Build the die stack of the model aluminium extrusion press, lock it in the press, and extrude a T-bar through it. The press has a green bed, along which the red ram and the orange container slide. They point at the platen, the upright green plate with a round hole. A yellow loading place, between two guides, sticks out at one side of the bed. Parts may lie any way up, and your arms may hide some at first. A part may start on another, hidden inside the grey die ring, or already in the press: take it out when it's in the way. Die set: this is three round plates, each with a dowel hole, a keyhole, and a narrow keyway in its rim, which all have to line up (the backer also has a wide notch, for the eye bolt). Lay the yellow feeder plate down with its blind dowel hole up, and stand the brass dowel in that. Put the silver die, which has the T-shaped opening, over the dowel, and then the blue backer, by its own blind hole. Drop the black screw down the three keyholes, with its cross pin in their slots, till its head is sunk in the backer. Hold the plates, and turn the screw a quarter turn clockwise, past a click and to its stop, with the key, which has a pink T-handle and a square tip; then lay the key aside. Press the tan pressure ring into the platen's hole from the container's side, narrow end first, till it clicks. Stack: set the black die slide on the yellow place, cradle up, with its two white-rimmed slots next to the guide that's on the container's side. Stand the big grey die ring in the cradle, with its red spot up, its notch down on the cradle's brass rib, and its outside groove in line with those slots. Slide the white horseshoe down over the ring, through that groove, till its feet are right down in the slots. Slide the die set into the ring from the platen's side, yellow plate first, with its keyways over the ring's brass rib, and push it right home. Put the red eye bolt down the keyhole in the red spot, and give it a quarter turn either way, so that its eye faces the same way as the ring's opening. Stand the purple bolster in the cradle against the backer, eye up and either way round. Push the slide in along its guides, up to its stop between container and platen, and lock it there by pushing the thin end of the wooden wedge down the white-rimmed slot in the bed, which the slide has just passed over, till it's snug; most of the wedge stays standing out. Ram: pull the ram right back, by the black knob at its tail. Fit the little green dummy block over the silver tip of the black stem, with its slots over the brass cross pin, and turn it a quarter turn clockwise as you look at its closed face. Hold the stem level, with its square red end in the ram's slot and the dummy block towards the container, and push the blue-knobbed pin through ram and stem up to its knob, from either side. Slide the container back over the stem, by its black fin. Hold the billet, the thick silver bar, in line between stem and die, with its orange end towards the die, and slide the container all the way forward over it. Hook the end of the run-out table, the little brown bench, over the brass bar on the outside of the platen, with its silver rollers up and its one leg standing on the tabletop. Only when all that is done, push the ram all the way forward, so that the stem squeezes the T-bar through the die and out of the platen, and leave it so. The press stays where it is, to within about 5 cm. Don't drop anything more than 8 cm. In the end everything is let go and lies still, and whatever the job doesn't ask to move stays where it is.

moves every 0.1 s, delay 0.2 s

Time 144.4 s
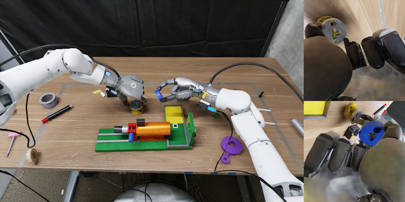C548 R508626371415545474517478404055e571601264 L478647383495590543598497517055e414561305

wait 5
L501501499
L501501498500501500500
L501500498
L501500498499502500500
L501500498
L502500501500501501500
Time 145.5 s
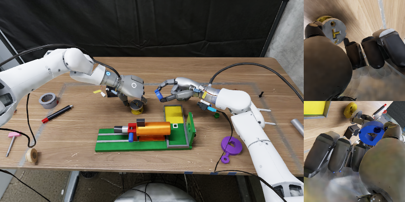C548 R508626371415545474517478404055e571601264 L479648383495590543599498516055e414561305

L503499502
L503500501500501500500
L502501501
L502501502
L502501502
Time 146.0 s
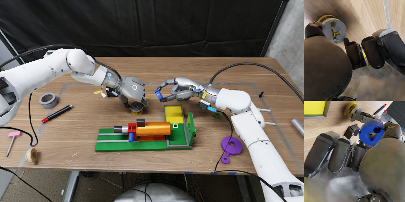C548 R508626371415545474517478404055e571601264 L479649382495591542599499514055e416560306

L501501502
L501502502
L501501502
L502501501
L502501501
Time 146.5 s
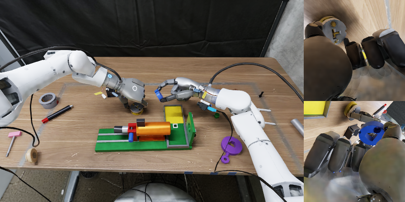C548 R508626371415545474517478404055e571601264 L479651382495591542599500514055e417561306

L502502501
L500500500
L500500500
hold
hold
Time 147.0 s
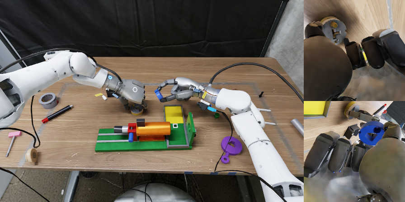C548 R508626371415545474517478404055e571601264 L479652382495591542599499514054e417561306

hold
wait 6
L501499500500500501522
L501499500500500501522
L500500500500500500511
hold
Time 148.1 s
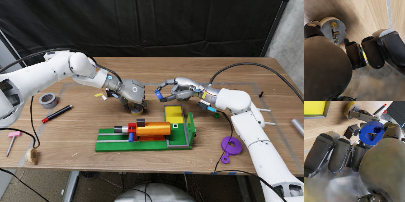C548 R508626371415545474517478404055e571601264 L479652382495591542599499514065e417561306

hold
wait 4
L500490497
L501479494
L498473489498496495500
L492474485495491490500
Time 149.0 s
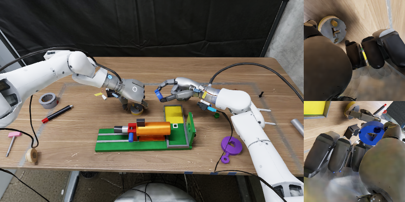C548 R508626371415545474517478404055e571601264 L479650381494591541599500514072e415561305

L481482478491483485500
L476488474489478481500
R496504502503498495500 L471493471488477480500
R491507503506496490500 L471495469488477480500
R483511506510493483500 L474496471488479481500
